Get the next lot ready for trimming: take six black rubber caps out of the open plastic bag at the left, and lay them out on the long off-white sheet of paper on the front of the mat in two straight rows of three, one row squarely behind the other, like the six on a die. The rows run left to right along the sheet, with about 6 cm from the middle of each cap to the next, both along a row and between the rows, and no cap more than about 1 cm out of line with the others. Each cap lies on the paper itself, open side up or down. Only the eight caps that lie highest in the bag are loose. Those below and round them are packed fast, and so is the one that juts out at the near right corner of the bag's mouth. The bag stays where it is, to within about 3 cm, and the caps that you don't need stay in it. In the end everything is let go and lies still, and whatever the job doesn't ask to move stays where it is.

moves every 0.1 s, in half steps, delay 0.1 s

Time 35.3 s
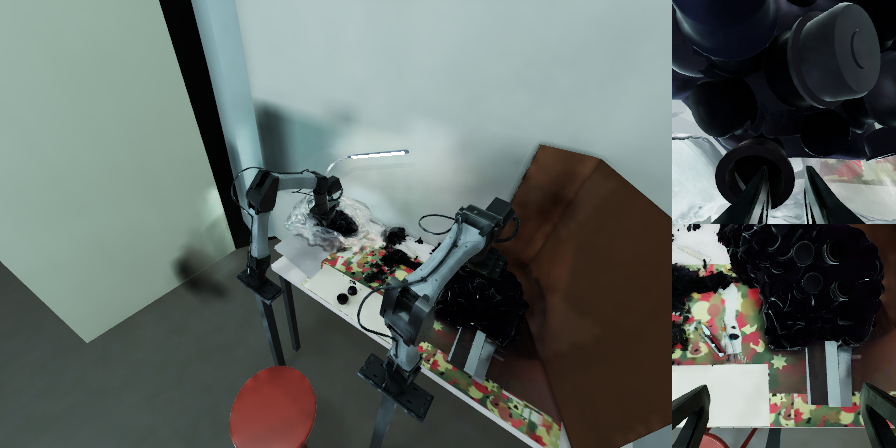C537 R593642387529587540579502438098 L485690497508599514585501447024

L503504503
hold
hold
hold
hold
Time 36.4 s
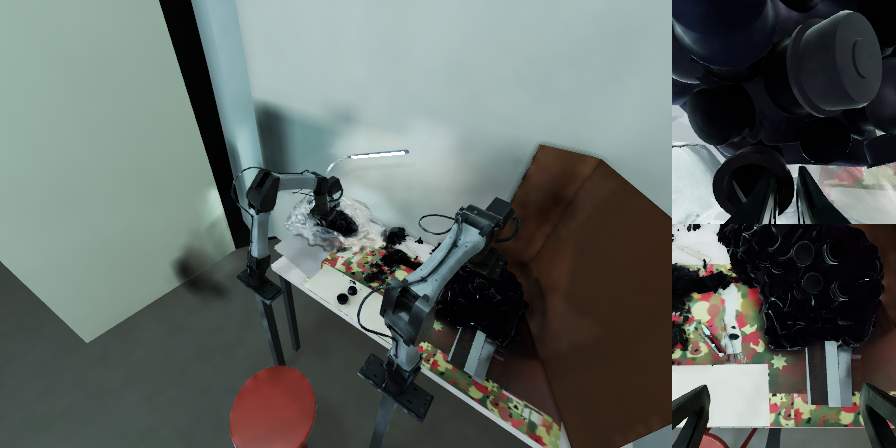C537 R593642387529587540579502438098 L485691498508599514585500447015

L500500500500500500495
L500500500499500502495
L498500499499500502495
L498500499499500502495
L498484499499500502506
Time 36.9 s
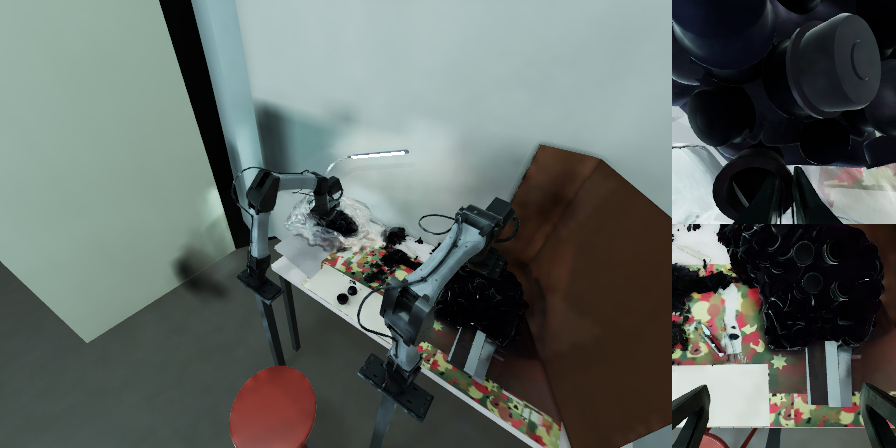C537 R593642387529587540579502438098 L485691498509599514585500447010

L498470499
L502438494
L502412490
L505398452500512500500
L502400412499522502500
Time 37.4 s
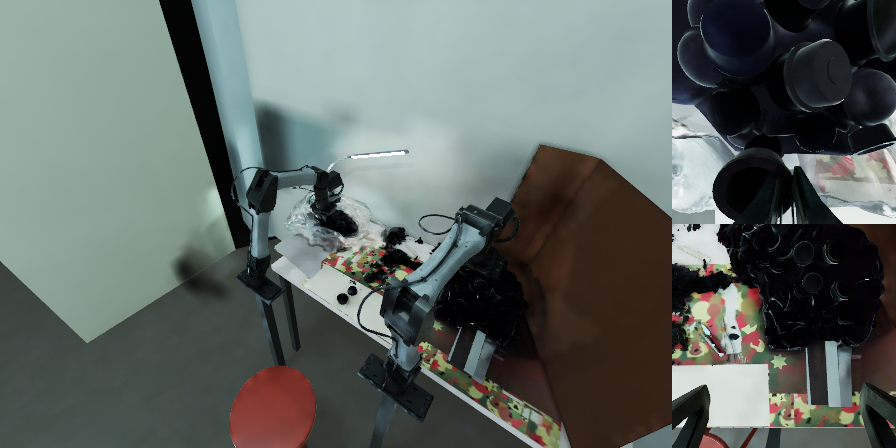C537 R593642387529587540579502438098 L486681498510598515585500447010

L502436362497542503500
L503458338499556502500
L501498333500560500500
L501530338499558502500
L507552349500556500500
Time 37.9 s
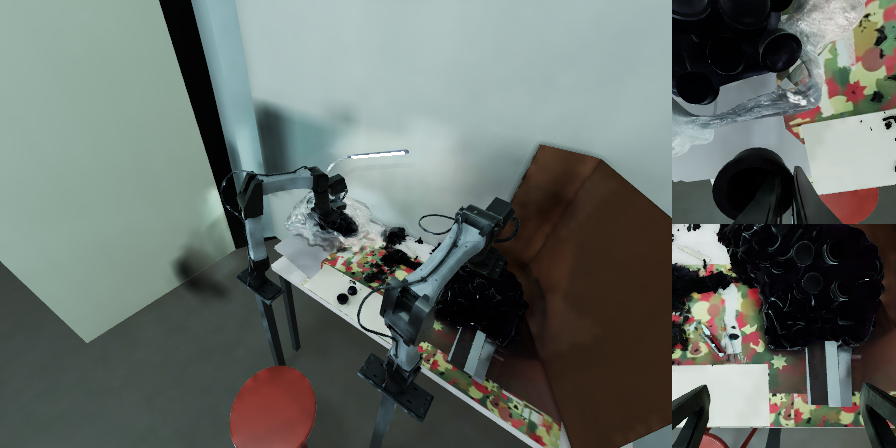C537 R593642387529587540579502438098 L488677471510599510565501424010

L521556359500556494500
L528556362501556487500
L532554364502558486500
L535550367500556485500
L535548371500552485500
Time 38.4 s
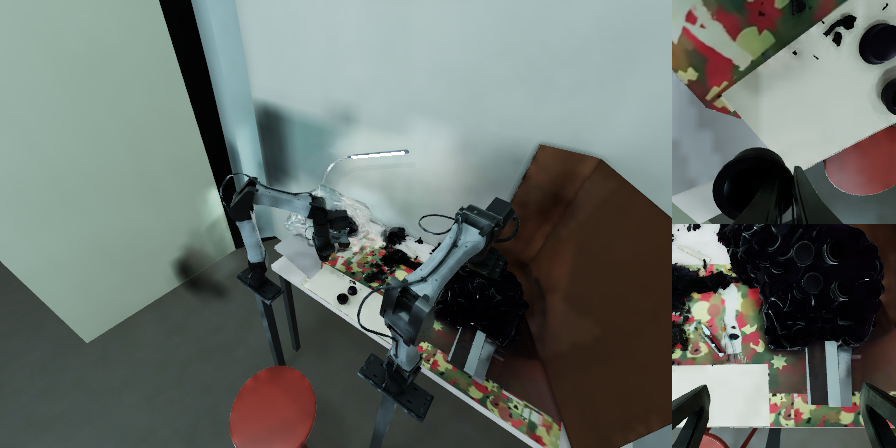C537 R593642387529587540579502438098 L488694438508600504524502403010

L534548393498544484500
L529556410498538488500
L524556438499526491500
L523550456499518491500
L521540472498510490500
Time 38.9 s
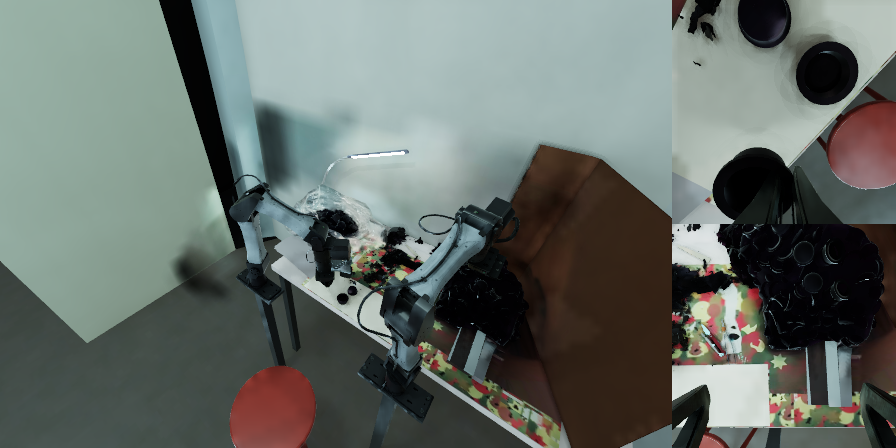C537 R593642387529587540579502438098 L490705422511599501501500400010

L519534482498506490500
L516528487499502493500
L515522489499502493500
L513516490499502493500
L508514491
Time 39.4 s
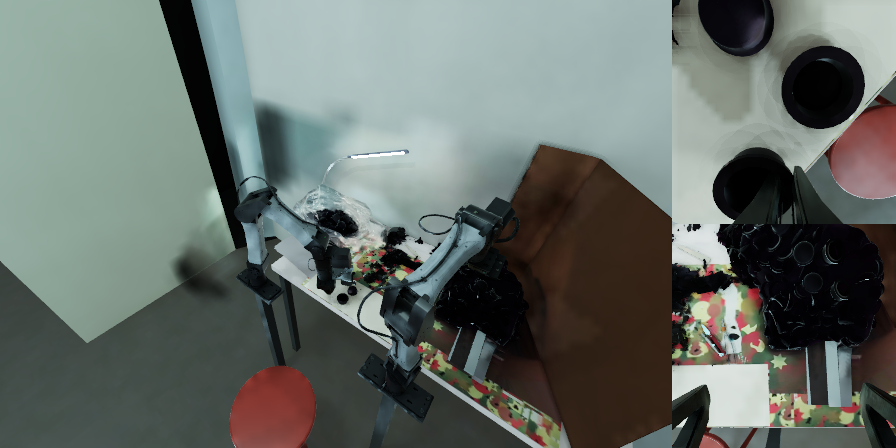C537 R593642387529587540579502438098 L491713421513599500499500400010

L508510492
L506508492
L506502492
L505500493
L503498493
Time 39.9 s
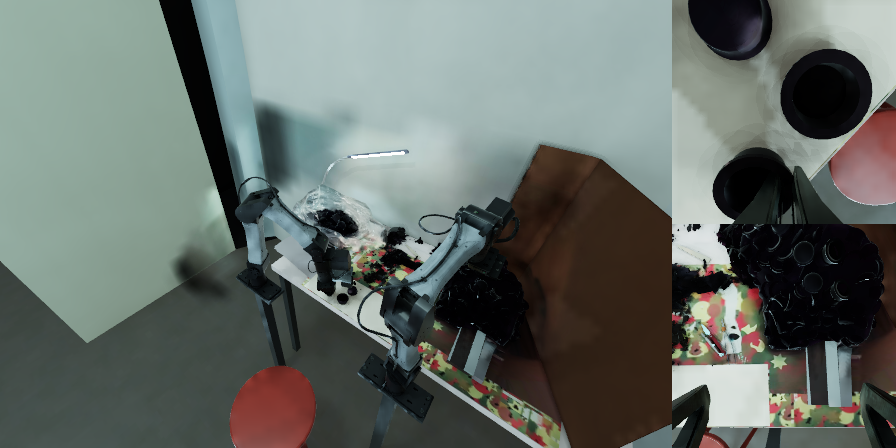C537 R593642387529587540579502438098 L492715420515599500499500400010

L503498493
L501498492
L501498492
L500498494
L500498494
L501498492
L501498492
L500498494
L500498494
L501498492
L500498494
L500498494
L500498494
L500498494
L500498494
L502498494
L502498494
hold
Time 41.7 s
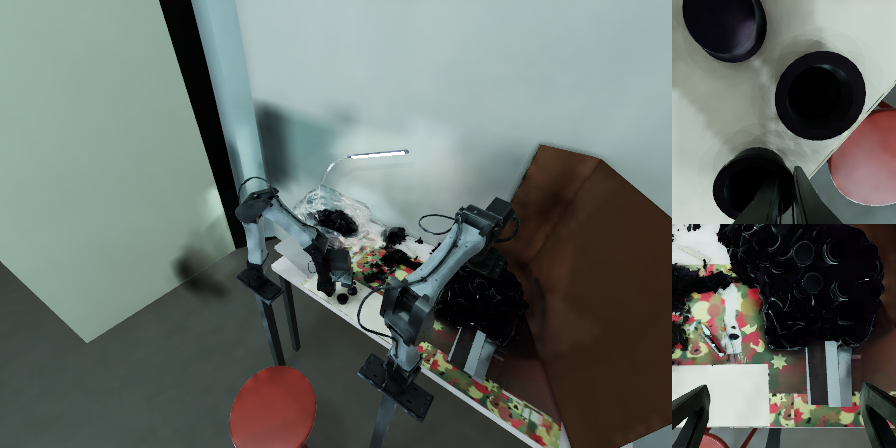C537 R593642387529587540579502438098 L492715420515599499498500400010

hold
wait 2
L502500501500500500515
L500500500500500500515
L500500500500500500510
hold
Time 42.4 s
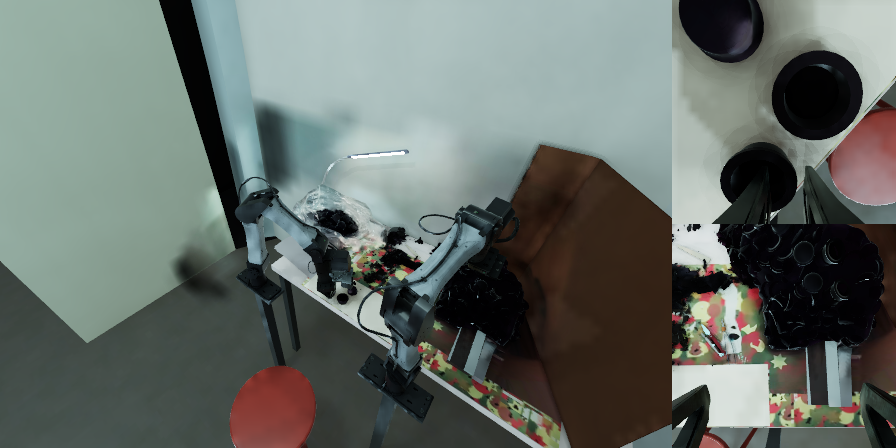C537 R593642387529587540579502438098 L492715420515599499497500400024

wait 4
L499484502
L497468501
L497430503501502498500
L498392504500504494500
L504366543501506487500
L502366583503508488500
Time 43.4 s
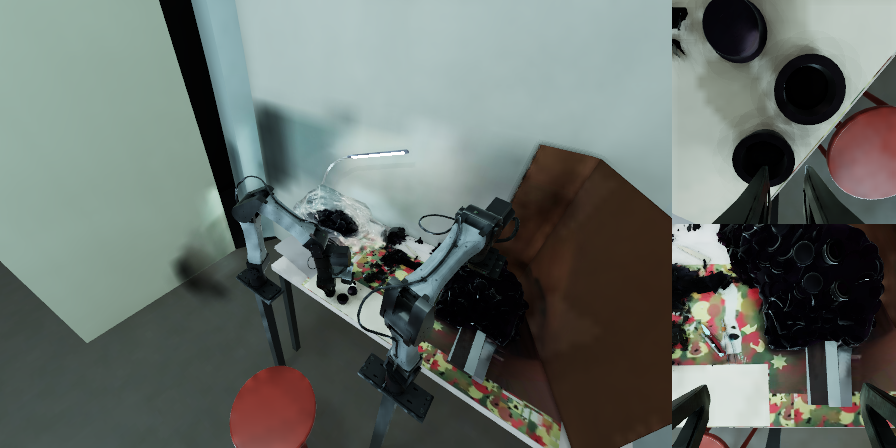C537 R593642387529587540579502438098 L493704420519598498496499400024

L496390628507510494500
L495408646508512497500
L497418646508520497509
L501416642505524493509
L505420641504526491509
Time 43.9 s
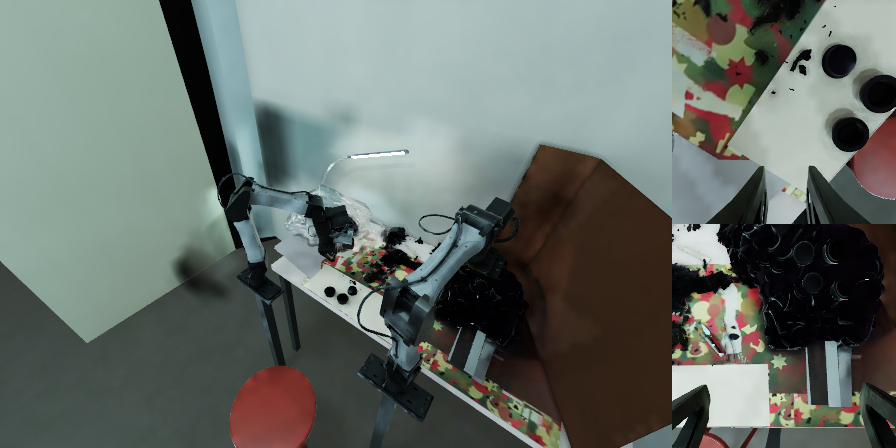C537 R593642387529587540579502438098 L495685450525597503498504400032

L508432640503526493505
L507452642502528494507
L509464643502528494505
L509476643501528492508
L509482638502526490506
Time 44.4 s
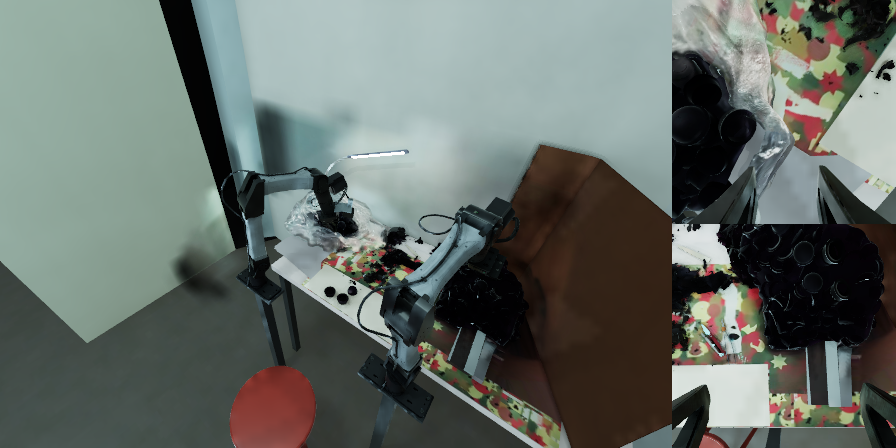C537 R593642387529587540579502438098 L498676483530595504491506401043

L508488619500524489507
L509488602500522489505
L509490576499518491500
L507492560499516493500
L505496539496512494500
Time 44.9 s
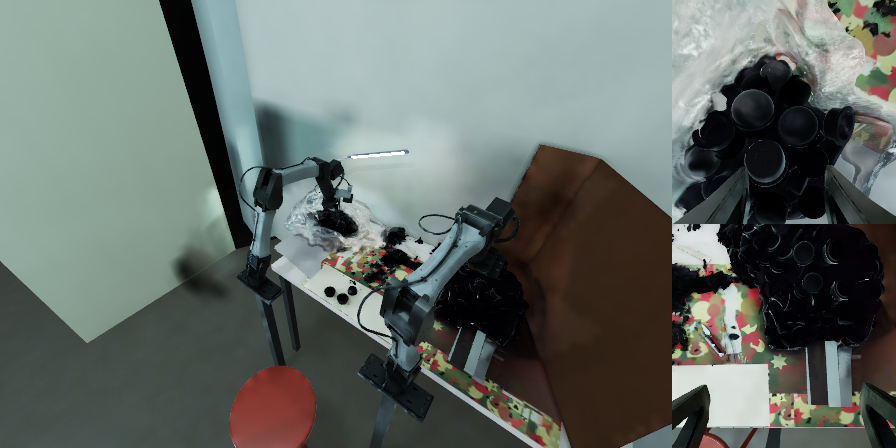C537 R593642387529587540579502438098 L500677505534594503484509402049

L503502529495510496500
L498506514493506497500
L500506506492506499500
L499504502492504499500
L500500500494502498500
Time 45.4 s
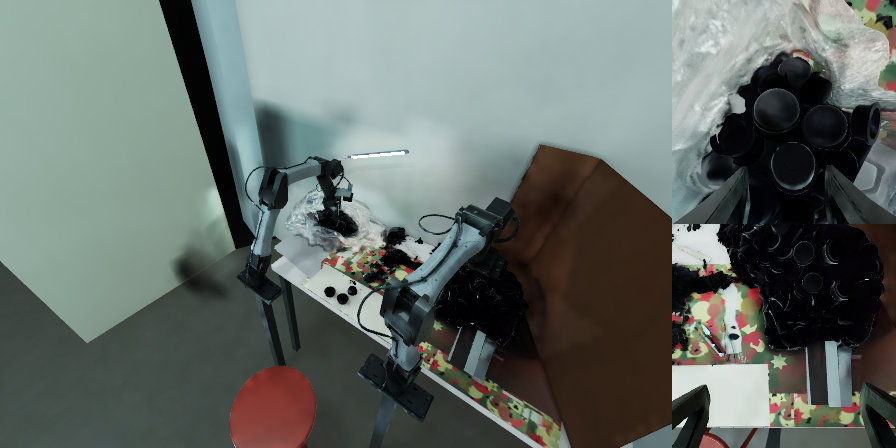C537 R593642387529587540579502438098 L500679510534594499480506402049

L498496499
L498494499
L498494499
L498494499
L498494499
L498494499
L498494499
L498494499
L498494499
L497494501
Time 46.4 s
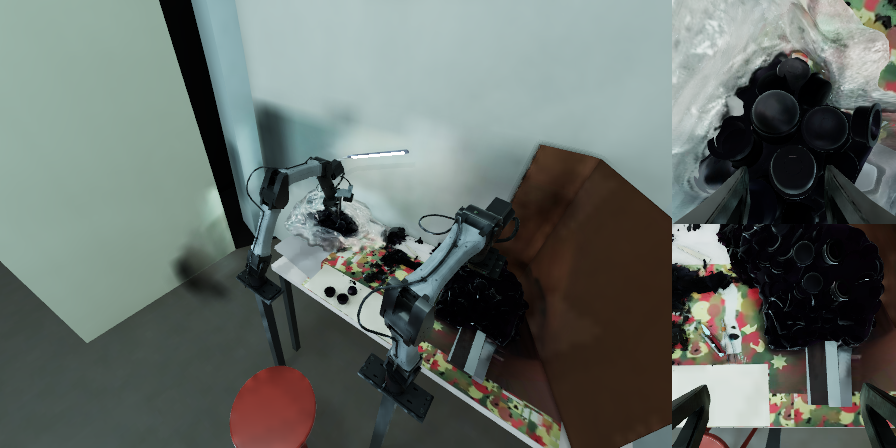C537 R593642387529587540579502438098 L500680510534594498480506402049

L497494501
L499494502
L502494501
L502494501
L502496501
L502496501
L501496503
L501496503
L502496501
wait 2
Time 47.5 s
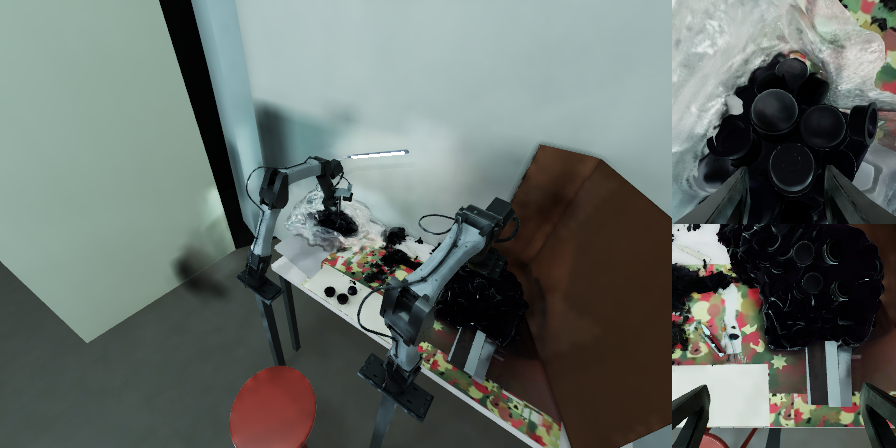C537 R593642387529587540579502438098 L500679509535594497480504402049

hold
L500506500497500501500
L498514499
L499526497494500504500
L497536497491500505500
L495542496489500506500
L495542496489500506500
L495536496491500505500
L496532494494500504500
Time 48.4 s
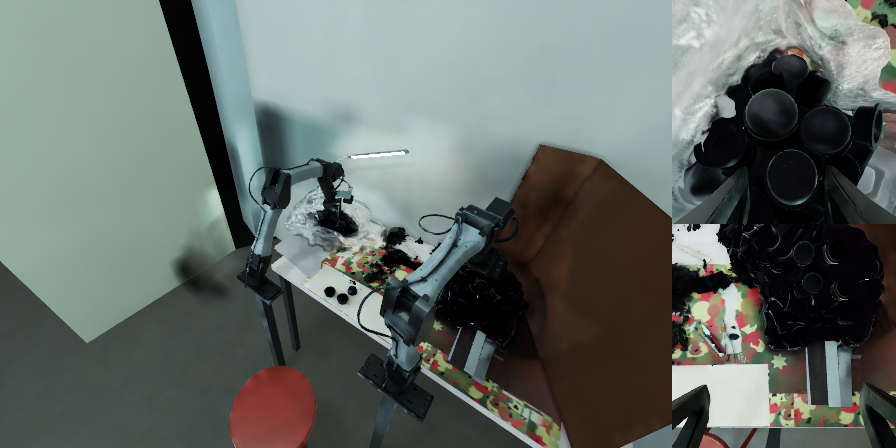C537 R593642387529587540579502438098 L500684510533594493480500402049

L496526494494500504500
L495524496
L495520496
L497516497
L497516497
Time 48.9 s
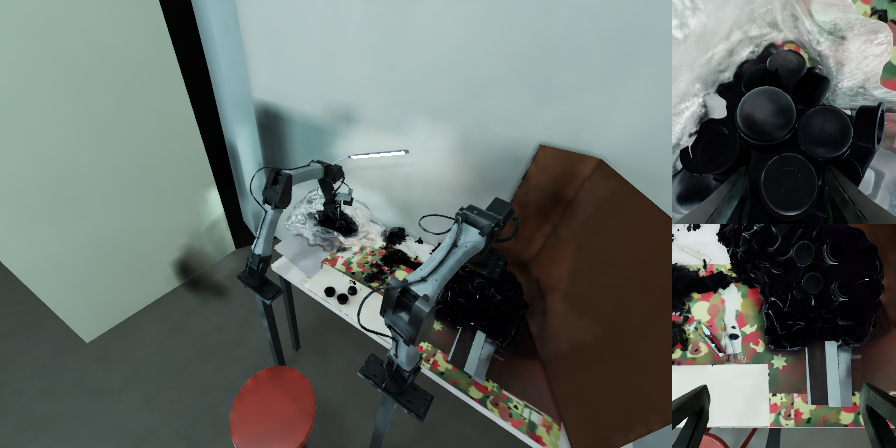C537 R593642387529587540579502438098 L500686509532594492480498402049

L497514497
L497516497
L497516497
L497514497
L495516496
L495514496
L497516497
L495514496
L495514496
L495514496
L497514497
L497516497
L497512497
L496512498
L496512498
L496512498
L496512498
L498510499
L498510499
L498508499
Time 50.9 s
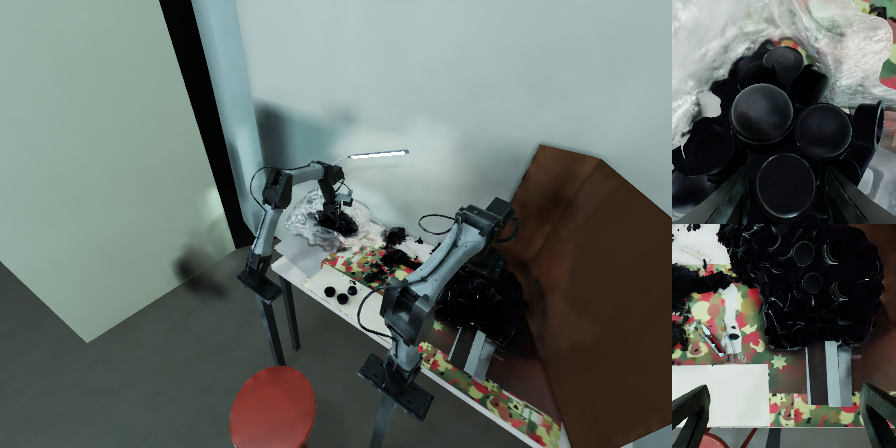C537 R593642387529587540579502438098 L500687509531595491480497402049

L498508499
L500506500
L500506500
L500506500
L500506500500500500495
L500506500500500500495
L500506500500500500493
L500504500500500500493
L500504500500500500493
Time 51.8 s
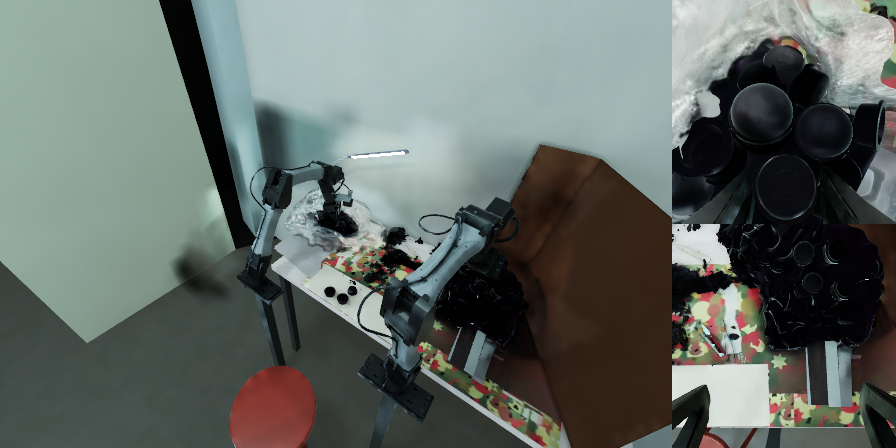C537 R593642387529587540579502438098 L500687509531595491480497402041

L498504499500500500493
L498502499500500500493
L498502499500500500493
L500500500500500500493
L500500500500500500495
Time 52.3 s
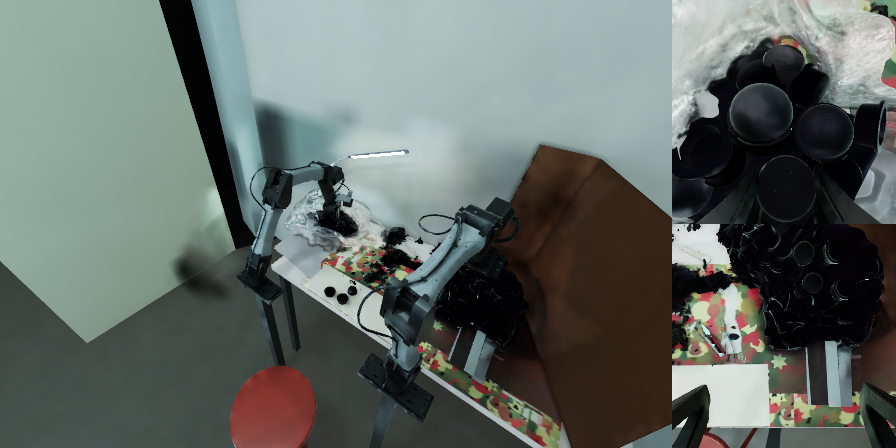C537 R593642387529587540579502438098 L500687509531595491480497402034

L498500499500500500495
L498486499500500500506
L500472500
L500444494
L503418488
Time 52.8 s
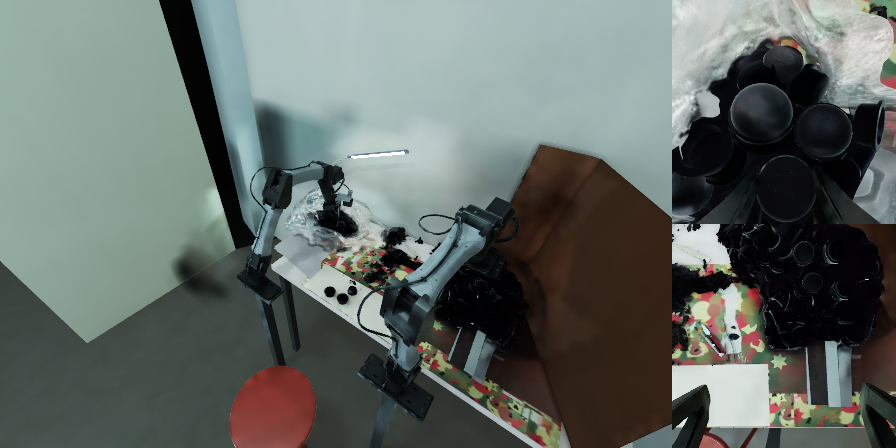C537 R593642387529587540579502438098 L500686509531594491480497402034

L503418442498492499500
L502430397496482498500
L502454351494470498500
L509454335501460492500
L515464348510450487500
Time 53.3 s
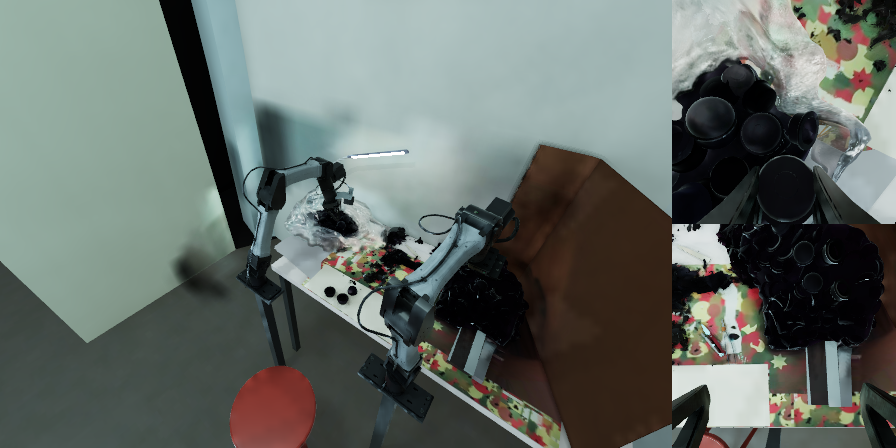C537 R593642387529587540579502438098 L500677492531595489485493401034

L520478365511444483500
L525506378512438481500
L528526388510434481500
L529550401511432479500
L532564414512430477500
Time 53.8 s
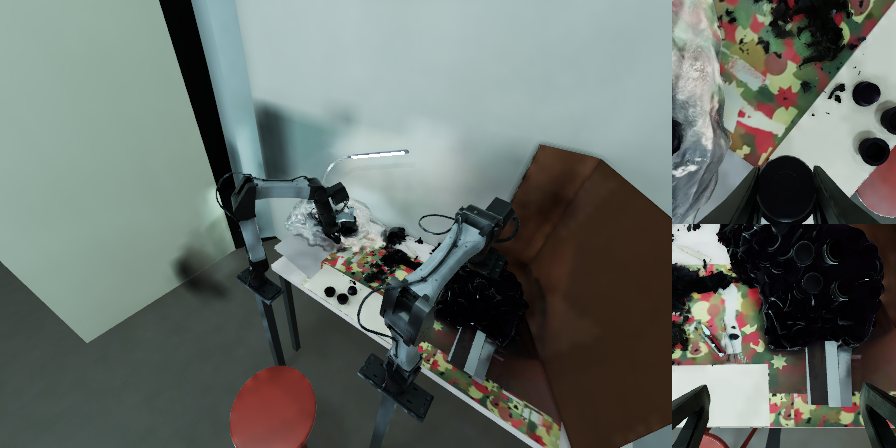C537 R593642387529587540579502438098 L500683454533594500509497400034

L533568432512432472500
L536564441512434471500
L540550463511442468500
L541542476511448468500
L538540492509458473500
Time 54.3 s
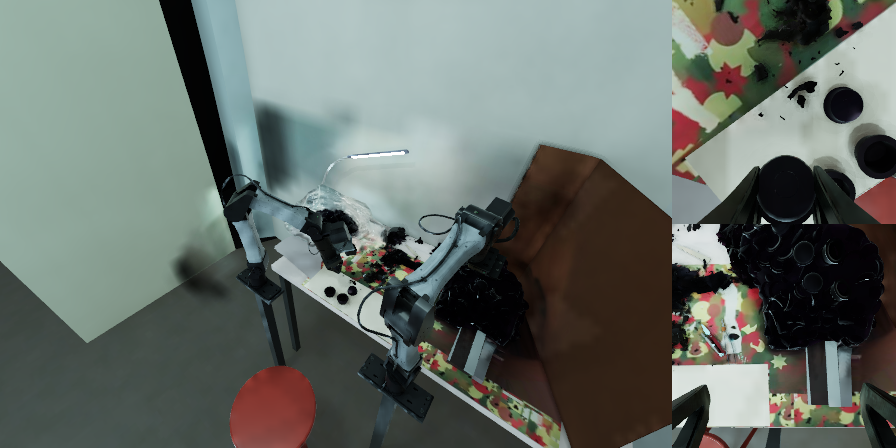C537 R593642387529587540579502438098 L500700438535593512532500405034

L530538500507468479500
L527526507508476482500
L525520508508484482500
L522514509507488483500
L518512510507490488500
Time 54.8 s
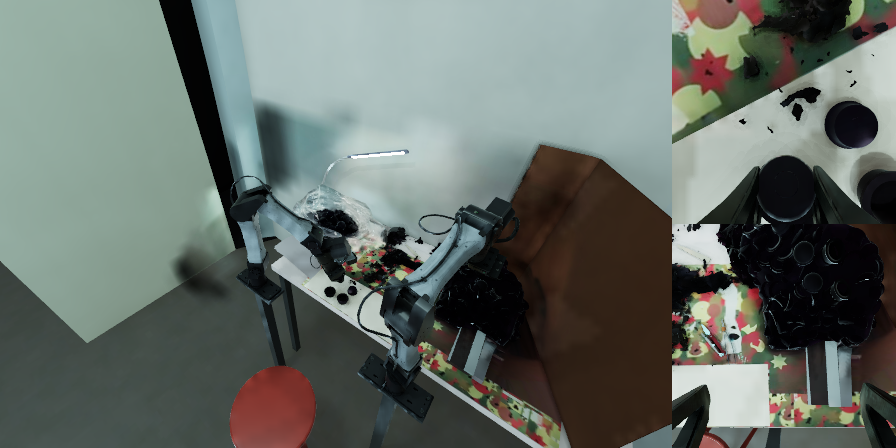C537 R593642387529587540579502438098 L502710436537591518544499410034

L518506510507492488500
L516504509507492490500
L511502509508494491500
L511500509508494492500
L509498510508494492500
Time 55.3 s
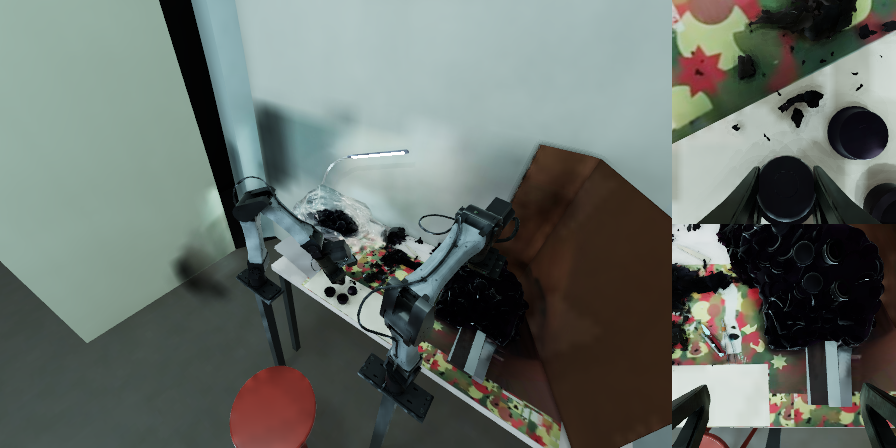C537 R593642387529587540579502438098 L503713436539590518545498411034

L509494510508494492500
L509494510508494492500
L509492510508494492500
L507492509508494492500
L507494509507494494500
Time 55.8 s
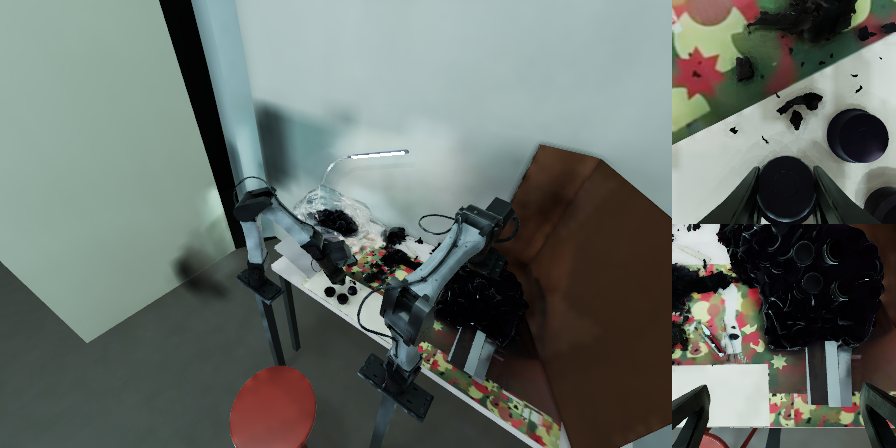C537 R593642387529587540579502438098 L503714436540590518545498411034

L507494509509494495500
L507492509507494494500
L507492509507494494500
L507490509507494494500
L507490509507494494500
L507490509507494494500
L507490509507494494500
L507490509507494494500
L508490508507494494500
L507492505505496493500
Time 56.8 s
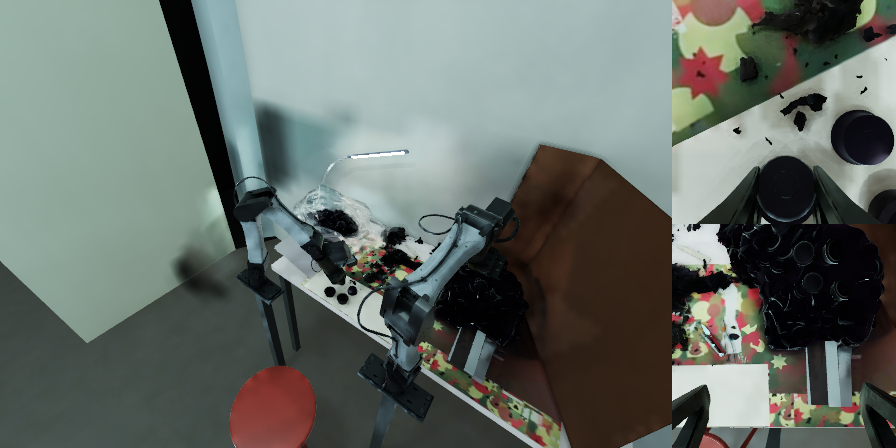C537 R593642387529587540579502438098 L503714437540589520546499411034

L506494502504498495500
L506494502
L502496501
L502496501
L502496501
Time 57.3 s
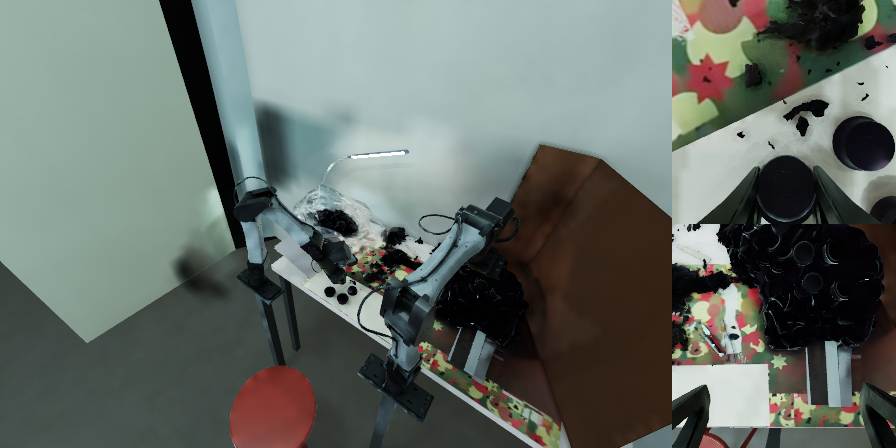C537 R593642387529587540579502438098 L503713437541589522547500412034

L502496501
L503496499
L502496501
L503496499
L500498500500500500518
L500500500500500500518
L500500500500500500512
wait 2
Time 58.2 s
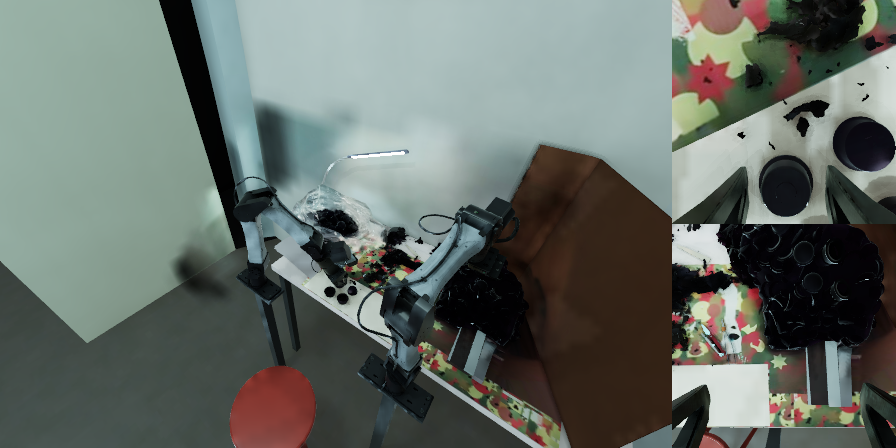C537 R593642387529587540579502438098 L504713437541589522547500412051

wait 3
L496486498
L493470497
L485436494499492502500
L482402490500486500500
L486372522502474501500
L478366558502464505500
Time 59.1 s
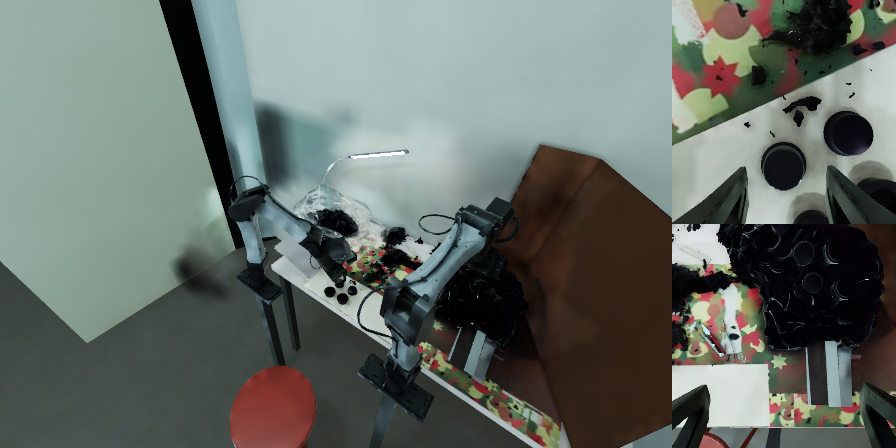C537 R593642387529587540579502438098 L503705436541589523549500413051

L470382602501460513500
L463400630501458518500
L460416641500460520500
L461428638500464520500
L462452640500468522500
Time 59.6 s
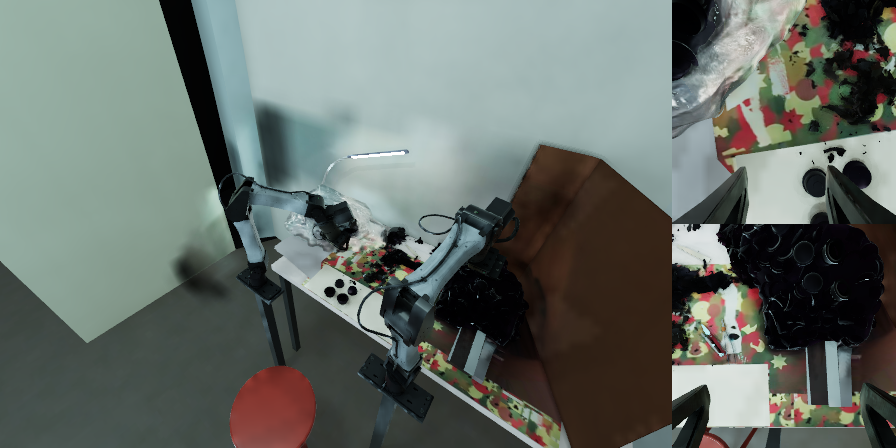C537 R593642387529587540579502438098 L503681457533588534572499431051

L462470642497470523500
L461488644496472520500
L465496644495474517500
L468500636495476513500
L473502630495478511500
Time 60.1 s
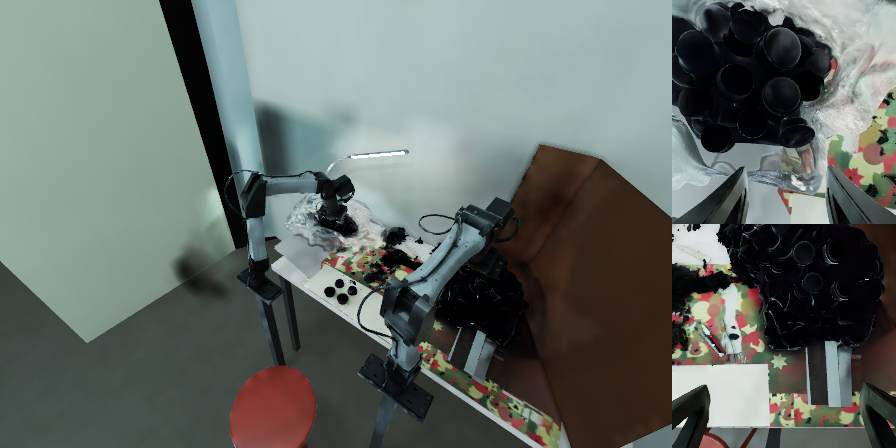C537 R593642387529587540579502438098 L497675493514590541589507456051

L479502611494482508500
L483500593494486508500
L486502570495490507500
L486506553495494507500
L487510536494496508500
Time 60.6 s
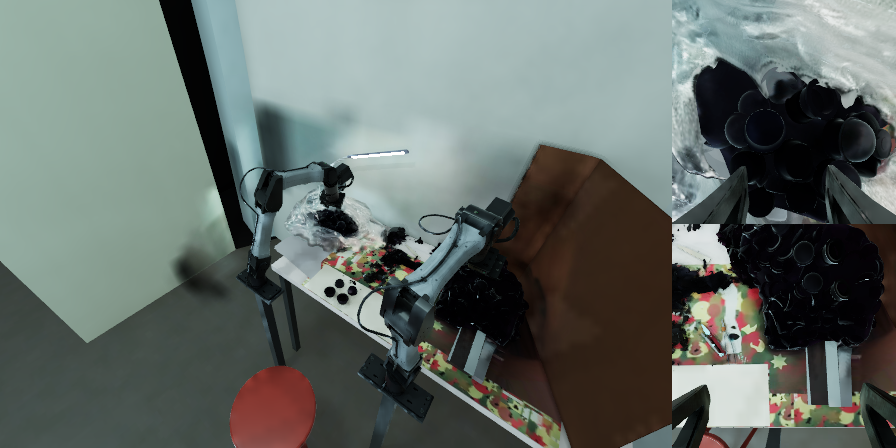C537 R593642387529587540579502438098 L495676512506591542594509468051

L490512528492498508500
L491514520492500508500
L491514511492500508500
L491512507492502508500
L494508504495502507500
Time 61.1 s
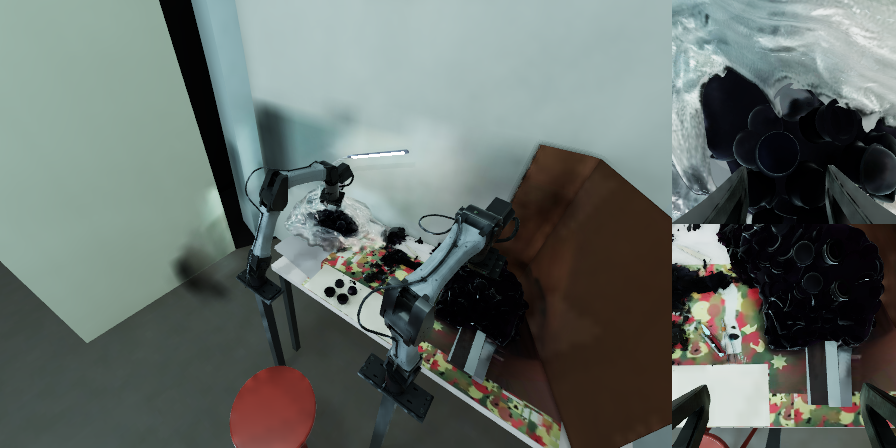C537 R593642387529587540579502438098 L494679517501592540595511471051

L494504504496502505500
L494502504
L494500504
L494500504
L494500504
L494502504
L495502502
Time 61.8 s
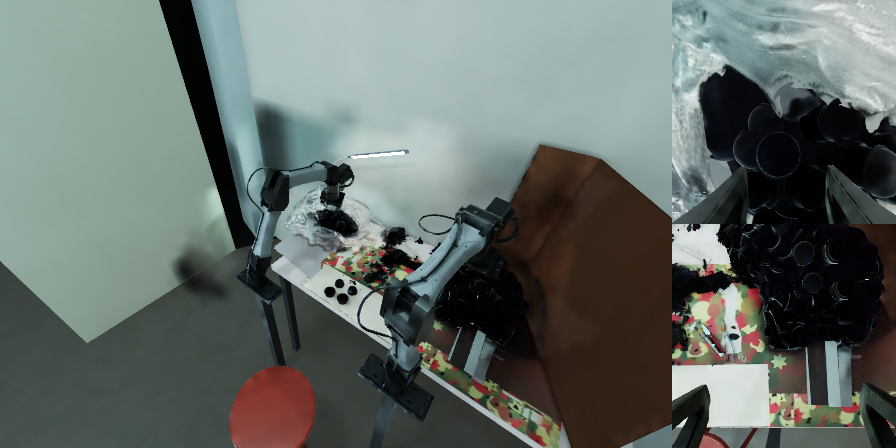C537 R593642387529587540579502438098 L494679517500592539595512471051

L496502500
L496502500
L496502500
L496502500
L496502500
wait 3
